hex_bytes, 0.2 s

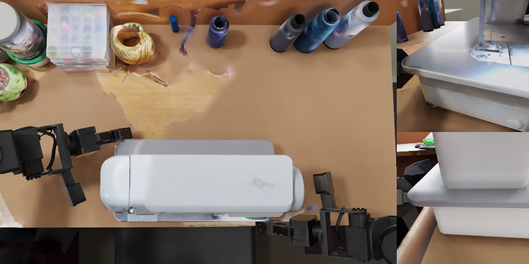R 182 796 -174, -82 57 -5, 57 82 0, 0. L -144 801 44, 81 54 23, -52 84 -14, 0. Camera 854, 4 100 6, 100 -4 0

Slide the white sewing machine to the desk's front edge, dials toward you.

800800800800800800FFF8087FD80180B8157F5FFF
